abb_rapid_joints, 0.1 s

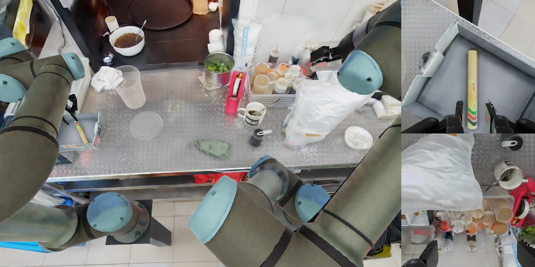R joints 45 -128 111 -96 -70 -40, 372 -368 419, 50 0 -87, 1 100 0, 88. L joints 105 -93 111 -99 -93 -15, 357 530 190, -15 -9 -98, -53 85 0, 28. Camera -140 19 920, 49 1 -87, -3 -100 -2
T_ROB_R: MoveAbsJ [44.7,-128.0,111.2,-95.8,-69.8,-40.3], vmax, fine, tool0;
T_ROB_R: g_MoveTo 87.6;
T_ROB_L: MoveAbsJ [105.2,-93.4,111.2,-98.8,-93.5,-15.5], vmax, fine, tool0;
T_ROB_L: g_MoveTo 28.2;

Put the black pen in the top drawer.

T_ROB_L: MoveAbsJ [105.2,-93.9,109.8,-96.9,-93.5,-15.5], vmax, fine, tool0;
T_ROB_L: g_MoveTo 28.0;
